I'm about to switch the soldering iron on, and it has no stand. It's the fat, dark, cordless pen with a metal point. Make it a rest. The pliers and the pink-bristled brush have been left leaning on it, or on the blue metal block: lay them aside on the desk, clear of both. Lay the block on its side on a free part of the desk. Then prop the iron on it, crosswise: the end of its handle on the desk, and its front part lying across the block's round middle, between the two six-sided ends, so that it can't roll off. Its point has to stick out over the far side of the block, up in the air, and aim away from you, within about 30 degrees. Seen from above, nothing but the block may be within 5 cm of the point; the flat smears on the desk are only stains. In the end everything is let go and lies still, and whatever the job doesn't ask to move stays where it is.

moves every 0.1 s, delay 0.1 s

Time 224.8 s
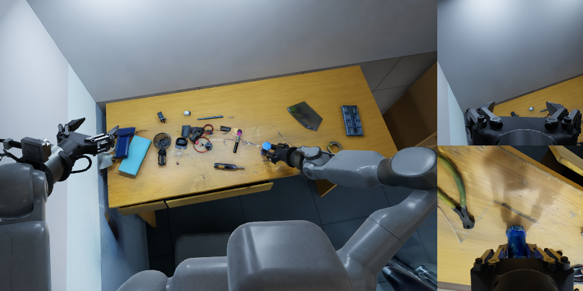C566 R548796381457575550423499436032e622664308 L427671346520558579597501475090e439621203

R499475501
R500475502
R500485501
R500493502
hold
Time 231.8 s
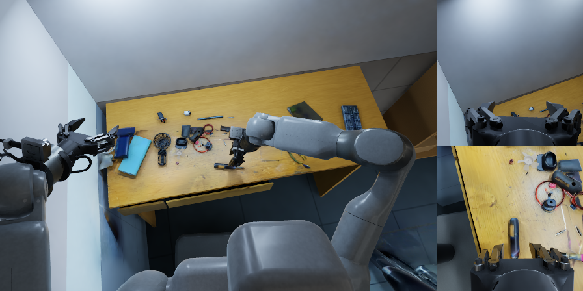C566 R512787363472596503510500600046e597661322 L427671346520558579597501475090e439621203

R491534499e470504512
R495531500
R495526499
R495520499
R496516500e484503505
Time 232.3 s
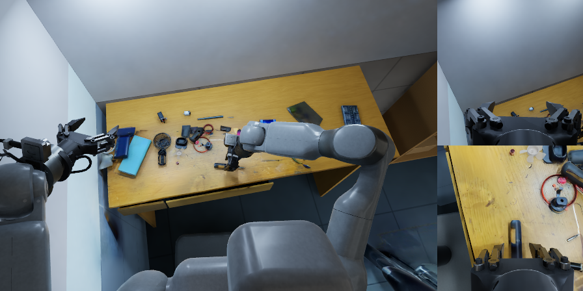C566 R508800363472596503510500600046e588665326 L427671346520558579597501475090e439621203

R497509500500500499462e486498503
R501504501501499498462
R500500502501500500472
R500499502500500500491
R500500500500500500491
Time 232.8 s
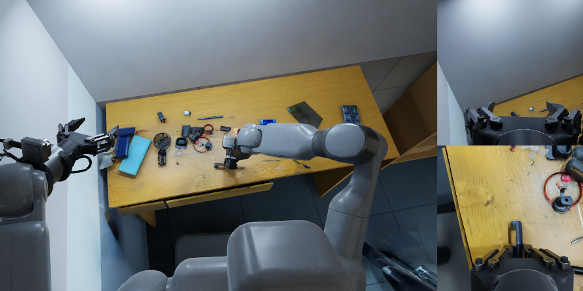C566 R507802363472596502509500600018e585665327 L427671346520558579597501475090e439621203

R500500501500500500491
R500490500
R500480500
R499475502
R498476501
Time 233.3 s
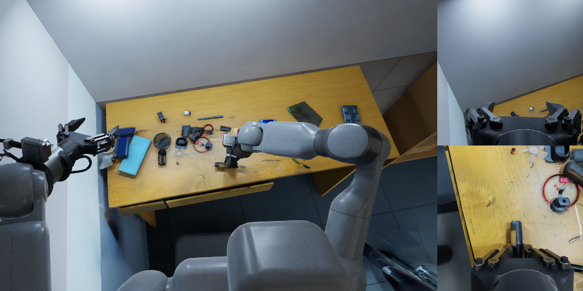C566 R508796363473596502509500600018e586662326 L427671346520558579597501475090e439621203

R499486500e497486494
R499494500e495491497
hold
hold
hold
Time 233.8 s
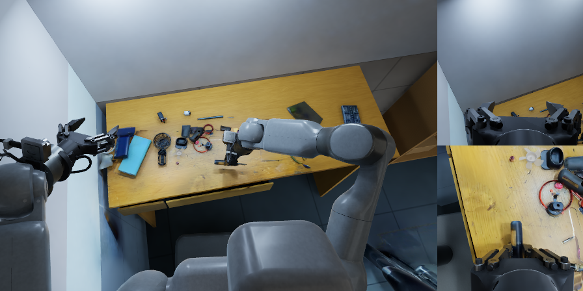C566 R508793363472596502509500600018e585658324 L427671346520558579597501475090e439621203

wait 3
R506499505502493499490
R513498511503487497490
R522497520505481495490
R526495525506476494490
R530495526507475493490
R530495527507475494490e506502500
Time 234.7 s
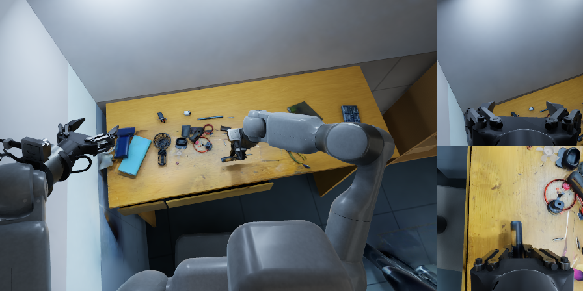C566 R517791371479598501471493596018e583656323 L427671346520558579597501475090e439621203

R529495525506475494490e510506501
R527495526506476495490
R527495525506475494490
R530496525506475493490
R529495526506474494490e510505500
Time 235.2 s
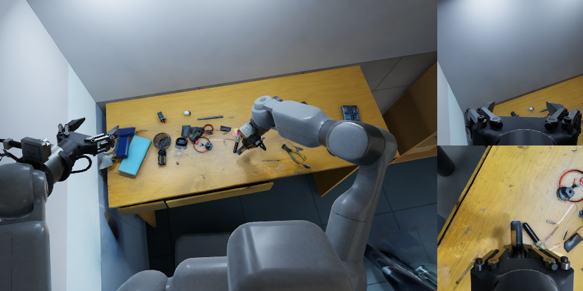C566 R531789382489599504429490570018e585656323 L427671346520558579597501475090e439621203

R529495525506474494490e514507500
R527495525506476495490
R526495524506475495490
R528495525506475495490
R529495525506475495490e516506498
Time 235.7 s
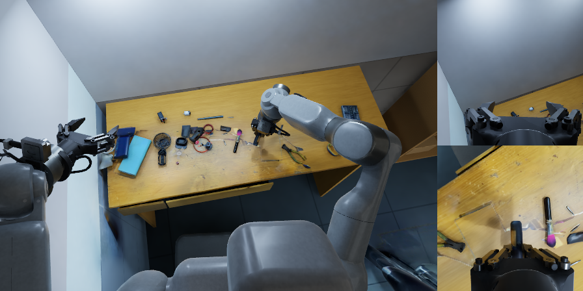C566 R544787394496599511404493527018e588658323 L427671346520558579597501475090e439621203

R528500524506477495490e518510500
R524505521505479496490
R515519512503487498490
R507530506502495499490
R502527500
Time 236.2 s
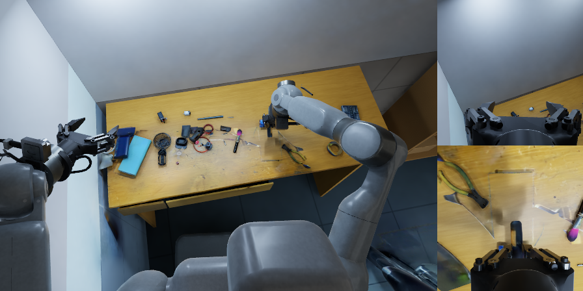C566 R554792403499598518400500496018e593662324 L427671346520558579597501475090e439621203

R500517499
R500509502
R500508502
R500505501500500501518
R500502501500500501518
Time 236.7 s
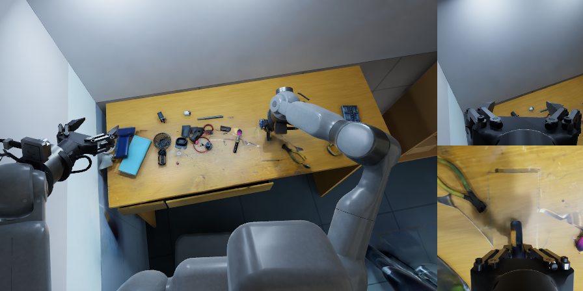C566 R554798402499598518400499496020e592666326 L427671346520558579597501475090e439621203

R500500502500500500515e496498501
R500500501500500500505e496498501
hold
hold
hold
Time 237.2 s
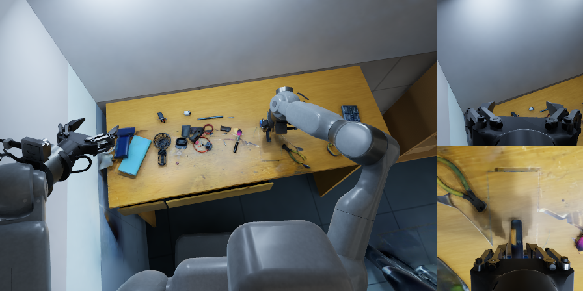C566 R554798402499598518400499496035e592664325 L427671346520558579597501475090e439621203

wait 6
R500485500
R500471499
R501453499
R501445496
R500451497
R500461497
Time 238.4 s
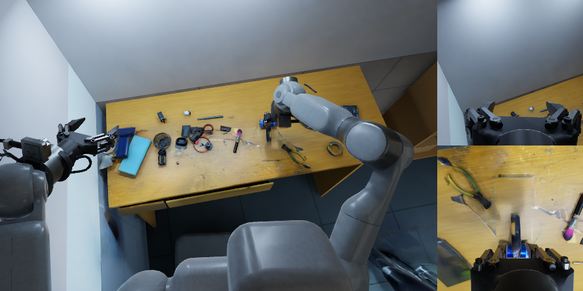C566 R554778401499598518400499496035e593655320 L427671346520558579597501475090e439621203

R500480497
R501493499
R501501498
R501501498
hold
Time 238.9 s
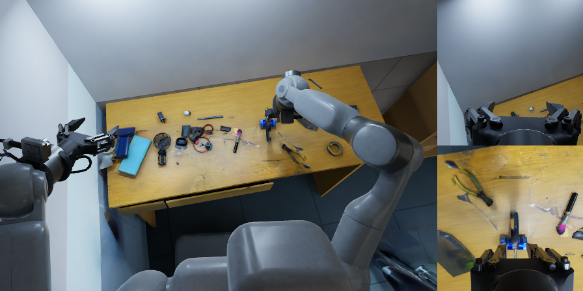C566 R554773400498598518400499496035e594651317 L427671346520558579597501475090e439621203

hold
hold
hold
hold
hold
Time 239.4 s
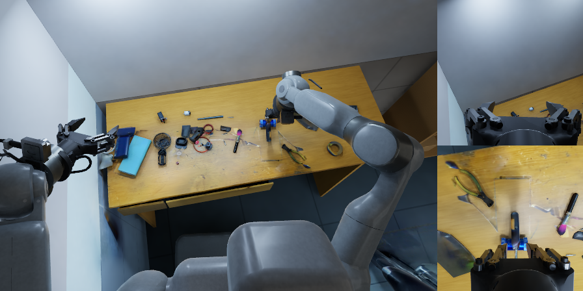C566 R554773400498598518400499496035e594651317 L427671346520558579597501475090e439621203

hold
hold
hold
hold
hold
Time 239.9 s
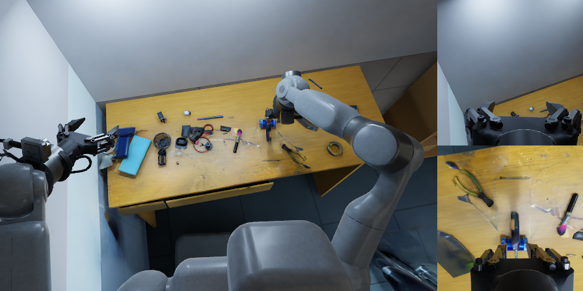C566 R554773400499598518400499496035e595651317 L427671346520558579597501475090e439621203

done
